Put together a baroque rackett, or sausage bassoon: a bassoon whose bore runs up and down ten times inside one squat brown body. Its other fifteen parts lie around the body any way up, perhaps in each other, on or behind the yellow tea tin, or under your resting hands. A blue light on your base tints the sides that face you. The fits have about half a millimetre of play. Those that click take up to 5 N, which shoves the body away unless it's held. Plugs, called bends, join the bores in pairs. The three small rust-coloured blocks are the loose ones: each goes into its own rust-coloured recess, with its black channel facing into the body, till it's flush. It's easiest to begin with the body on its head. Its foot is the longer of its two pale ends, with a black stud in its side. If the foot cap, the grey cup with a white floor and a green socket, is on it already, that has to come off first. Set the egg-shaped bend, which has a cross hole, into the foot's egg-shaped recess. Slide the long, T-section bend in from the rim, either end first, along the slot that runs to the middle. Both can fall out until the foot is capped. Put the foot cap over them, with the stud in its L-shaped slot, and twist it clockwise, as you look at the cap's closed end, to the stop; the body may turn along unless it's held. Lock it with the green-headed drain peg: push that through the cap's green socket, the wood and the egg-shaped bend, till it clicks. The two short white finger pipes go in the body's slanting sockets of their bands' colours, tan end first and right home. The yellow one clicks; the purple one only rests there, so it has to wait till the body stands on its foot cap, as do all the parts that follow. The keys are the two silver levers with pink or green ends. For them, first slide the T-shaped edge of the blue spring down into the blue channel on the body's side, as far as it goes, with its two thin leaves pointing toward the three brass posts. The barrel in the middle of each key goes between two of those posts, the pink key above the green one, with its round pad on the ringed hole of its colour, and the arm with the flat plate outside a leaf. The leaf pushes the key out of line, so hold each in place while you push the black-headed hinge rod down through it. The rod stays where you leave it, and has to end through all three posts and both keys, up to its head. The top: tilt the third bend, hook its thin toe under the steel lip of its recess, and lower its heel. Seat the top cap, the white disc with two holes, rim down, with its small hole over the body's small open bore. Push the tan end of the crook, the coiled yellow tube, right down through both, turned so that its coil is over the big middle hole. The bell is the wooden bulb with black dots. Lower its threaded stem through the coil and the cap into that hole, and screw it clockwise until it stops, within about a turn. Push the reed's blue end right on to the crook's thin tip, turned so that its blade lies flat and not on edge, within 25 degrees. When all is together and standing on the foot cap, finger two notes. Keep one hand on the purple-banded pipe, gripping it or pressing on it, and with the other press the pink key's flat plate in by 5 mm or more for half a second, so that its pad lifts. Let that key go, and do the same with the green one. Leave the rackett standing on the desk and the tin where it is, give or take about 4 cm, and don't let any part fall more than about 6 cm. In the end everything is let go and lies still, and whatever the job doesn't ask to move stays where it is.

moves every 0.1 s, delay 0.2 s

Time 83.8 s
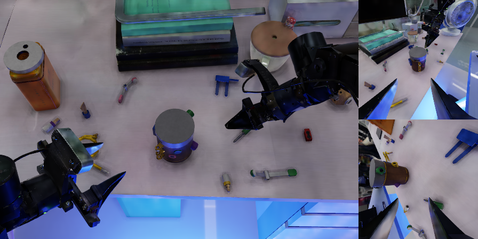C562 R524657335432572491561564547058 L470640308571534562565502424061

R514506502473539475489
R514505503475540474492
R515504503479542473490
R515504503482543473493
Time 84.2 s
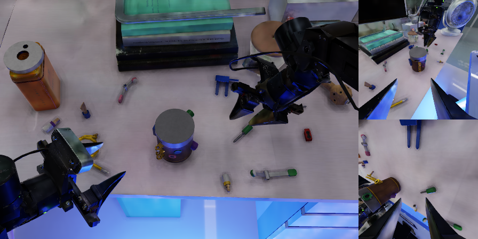C562 R529660338451587489587548492046 L470640308571534562565502424061

R516503503486545473490
R516503503489545472492
R512502501494529481500
R509501499497514490500
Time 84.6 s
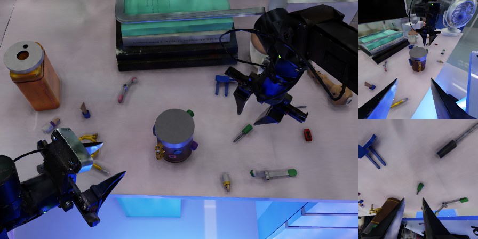C562 R535661340475596489579513440033 L470640308571534562565502424061

R507500500499505496500
R506500501500502497500
R506500501
R505500501
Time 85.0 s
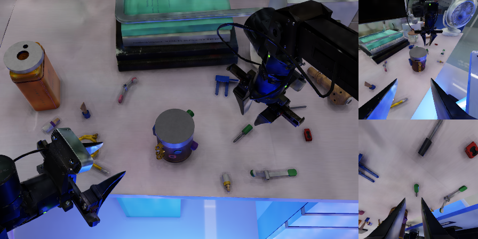C562 R537662339483598489567503426031 L470640308571534562565502424061

R504500500
R502500500
hold
hold
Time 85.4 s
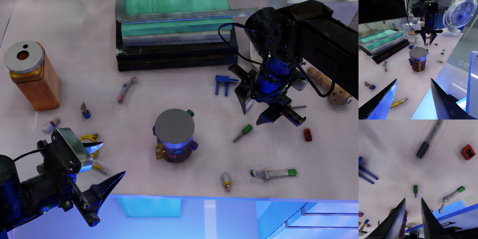C562 R538662339485598489567502426031 L470640308571534562565502424061

hold
R500509499
R499519498
R498522498
R497520500501501500500
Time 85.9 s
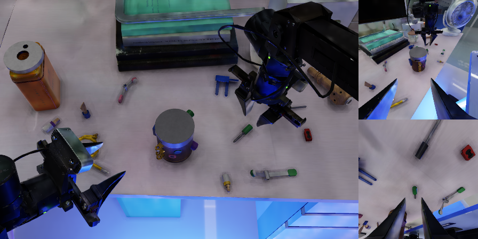C562 R538664339485598488567501425031 L470640308571534562565502424061

R496514501
R497510501
R498507501
R498505500
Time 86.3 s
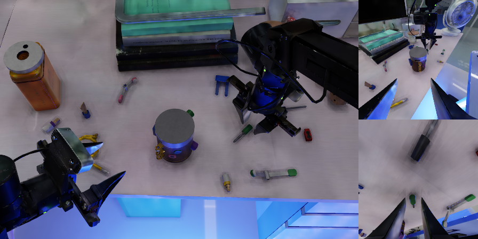C562 R538670338486598488566501425031 L470640308571534562565502424061

R499503500
R499502500
R499502500500499500494
R499501500500500500494
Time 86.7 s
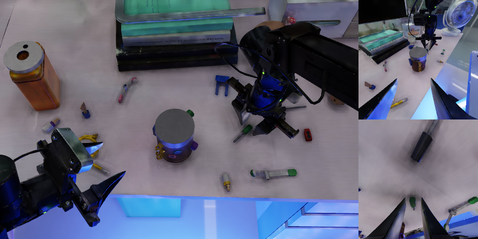C562 R538672338486598489566501425031 L470640308571534562565502424061

R499501500500500500487
R499500500500500501487
R499500500500500500488
R499500500500500500491
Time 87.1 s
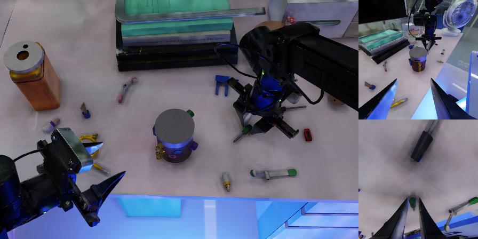C562 R538672338486598489566501425019 L470640308571534562565502424061

R499500500500500500493
R500500500500500500494
R500500500500500500495
R500500500500500500504
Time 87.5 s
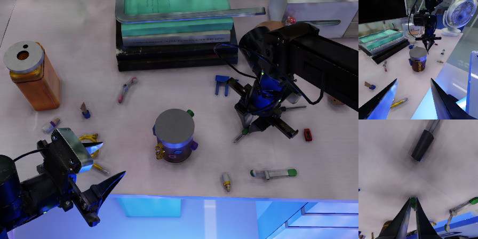C562 R538672338486598489566501425011 L470640308571534562565502424061

hold
hold
hold
hold
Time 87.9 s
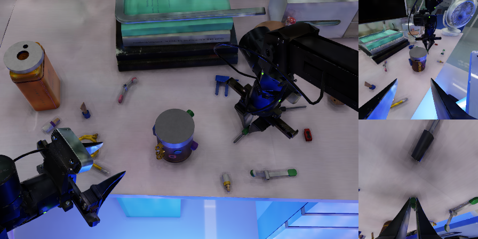C562 R538672338486598489566501425011 L470640308571534562565502424061

R500491500 L521505510502496498515
R500482500 L541510520504492495515
R490473504501499504500 L543509527505488494521
R480468507502497507500 L538501529507487492513
R466466512504495513500 L528497525505491494507
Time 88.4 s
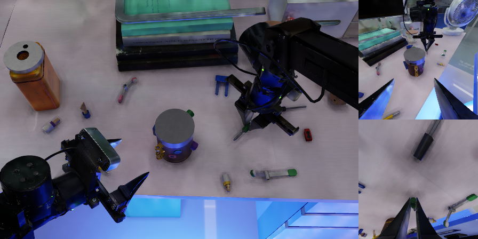C562 R537669339486598489566501425011 L480646311569534564568502426077

R459467514505494517500 L519497520503495495500
R459472513505493517500 L508498511502498498500
R462475511504493516500 L502500503
R471484504503495510500
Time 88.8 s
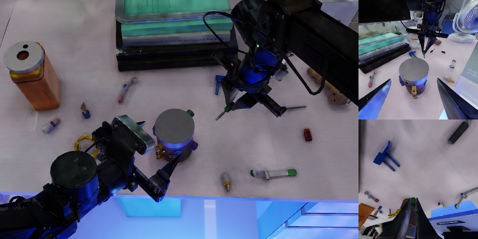C562 R525656345471595494568517429011 L490647320564527572574502433087

R480491497501498505500
R490496496
R495497499
R498497502
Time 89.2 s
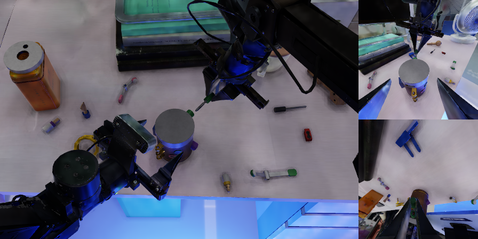C562 R515652346461592495569526433011 L491646320564526572574502433087

R498497501
R499497501
R499497501
R499497501
R499498501
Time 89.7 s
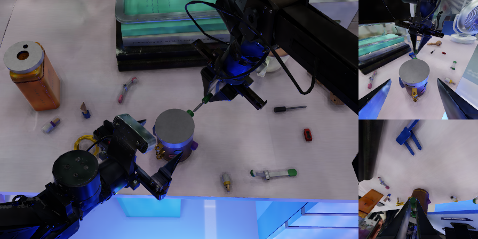C562 R514652346461592495569526432011 L491646321564526572575502433087

R499498501
hold
hold
hold
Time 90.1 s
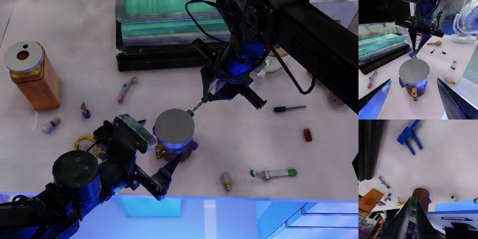C562 R514651346460592496569527432011 L490646320564526572575502433087

hold
L508502508
L515505516500499500500
L516504518
L514502516
L509500510
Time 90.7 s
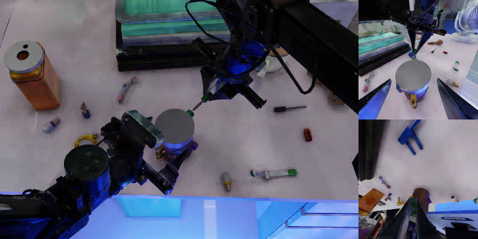C562 R514651346460592496569527432011 L494649324563527572575502434087

L505499506
L502498503501500499460
L501498501500500499460
L500498501500500499460
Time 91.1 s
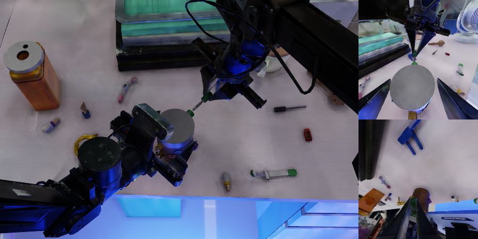C562 R514651346460592496569527432011 L497650327563526573575503434081

L500498501500500499460
L500498501500500499460
L501498500
L501498500
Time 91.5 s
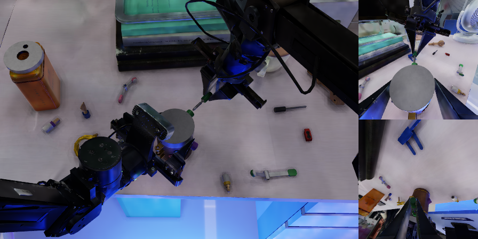C562 R514651346460592496569527432011 L497650327563526573575502434074

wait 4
R500500499
R499500498
R498499498501499499500
R497500497
R498500498
hold
hold
hold
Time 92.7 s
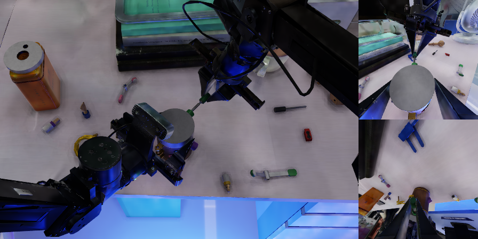C562 R513651346460592496569527433011 L497650327563526573575502434074

hold
hold
hold
hold
R501501499
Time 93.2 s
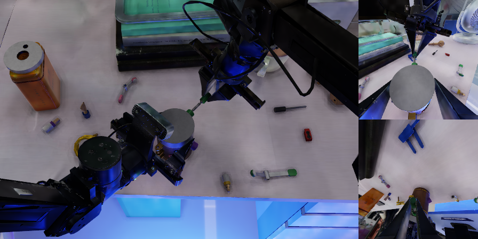C562 R513651346461592496570527433011 L497649327563526573575502434074

hold
hold
hold
hold
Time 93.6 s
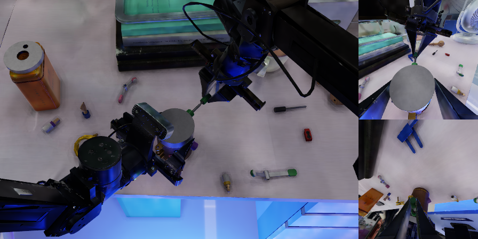C562 R513651345461592496570527433011 L497649327563526573575502434074

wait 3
R500500500
R499500499
R498500498
R498499498
R497499497
R497500497
R498500498
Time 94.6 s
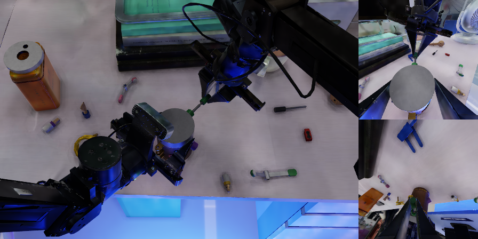C562 R513651345461592496570527433011 L497649327563526573575502434074

hold
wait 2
R497500497
R495500495
R494501493
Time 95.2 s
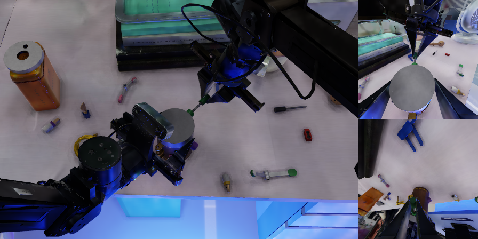C562 R512651345461592497569527433011 L497649327563526573575502434074

R494501493
R492501492
R490501490
R488501488497499502500
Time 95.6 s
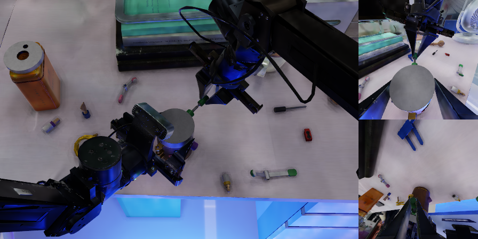C562 R512650344462593499569527433012 L497650327563526573575502434074

R487501487497498503500
R489501489498499502500
R491501491
R491501491
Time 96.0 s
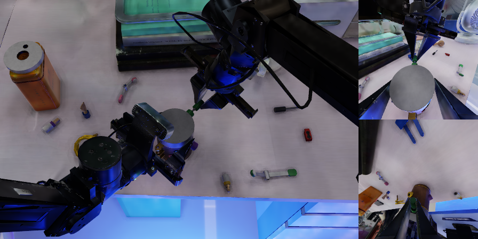C562 R509651341462592498569527433012 L497650327563526573575502434074

R492500492
R495500495
R495500495
R495501495
